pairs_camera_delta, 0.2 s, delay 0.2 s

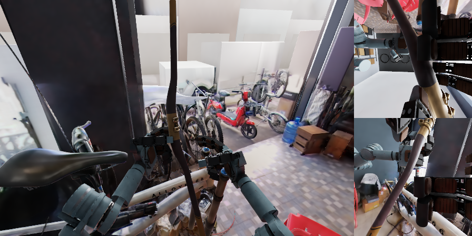R 84 144 546, -99 14 -8, 9 5 -99, 144, tips -78 -43 124, -126 -205 91, -100 -216 88, -14 -82 61, 5 -92 53. L -9 69 527, 95 -15 -27, 25 -14 96, 32, tips -72 81 102, -78 128 113, -50 129 109, -12 82 60, 8 92 53. Base. Head -15 25. Camera 1697, -1 -90 -44

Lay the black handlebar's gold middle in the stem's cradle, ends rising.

R: position x=-10 y=+1 z=-1 rotation rx=+0.7 ry=+0.3 rz=+0.3 grip=+1 thumb thumb_x=+1 thumb_y=-1 thumb_z=+0 index index_x=+0 index_y=+1 index_z=+1 middle middle_x=+0 middle_y=+1 middle_z=+1 ring ring_x=+0 ring_y=+0 ring_z=+0 little little_x=+0 little_y=+0 little_z=-1 | L: position x=+0 y=+0 z=+0 grip=-32 thumb thumb_x=+0 thumb_y=+0 thumb_z=+0 middle middle_x=+0 middle_y=+0 middle_z=+0 | head pan=+0.0 tilt=+0.1
